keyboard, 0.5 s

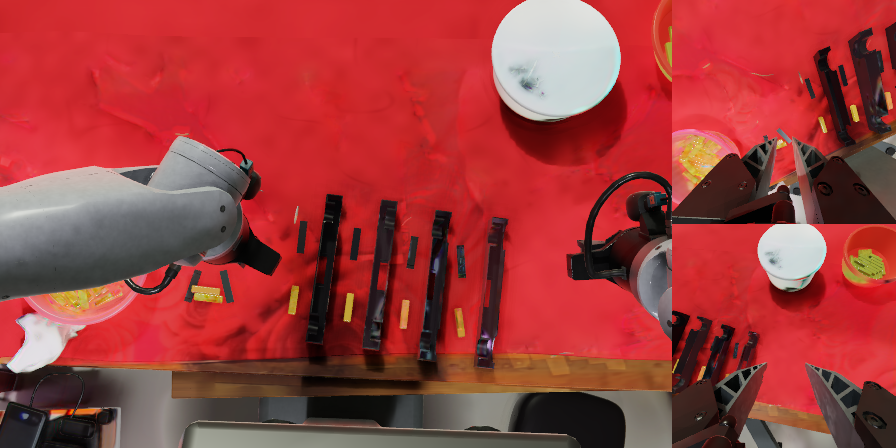R 303 923 151, -4 94 34, 99 0 11, 43. L -125 974 152, 2 100 0, 87 -1 -49, 18. Camera 1086, 0 98 19, 100 0 0

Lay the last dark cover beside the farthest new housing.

L> a36 r4 e3 x1
